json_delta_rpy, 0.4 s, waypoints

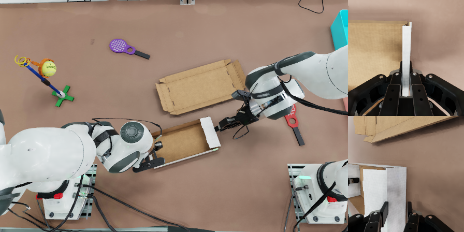R 216 -133 46, -20 70 -69, 20 -66 -73, 35. L 118 174 22, 1 -1 -100, -30 95 -1, 9. Camera -65 22 1036, 33 4 -94, 1 -100 -4

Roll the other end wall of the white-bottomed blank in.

{"right": {"position": {"x": -13.9, "y": 29.8, "z": -2.8}, "rotation": {"roll": 3.3, "pitch": 1.4, "yaw": 0.1}, "grip": 0.41}, "left": {"position": {"x": -0.3, "y": 0.9, "z": -0.2}, "rotation": {"roll": 0.2, "pitch": 0.2, "yaw": 0.1}, "grip": 0.00}}
